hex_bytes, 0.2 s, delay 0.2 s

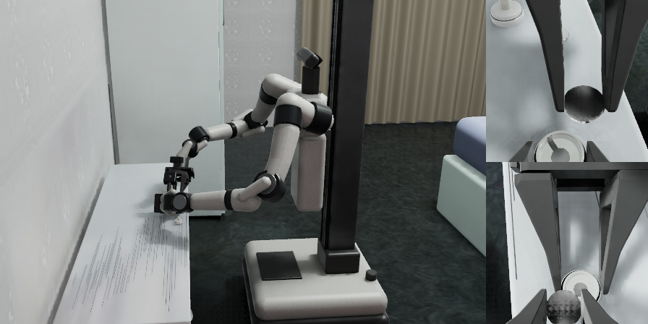R -235 782 1813, -4 66 -75, -100 0 6, 18. L -249 815 1787, 5 45 89, 100 1 -6, 28. Base. Camera 826, 0 34 94, 100 0 0

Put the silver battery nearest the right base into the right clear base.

7ED81281B7F77F2807D42800800800800800800BCD800800800
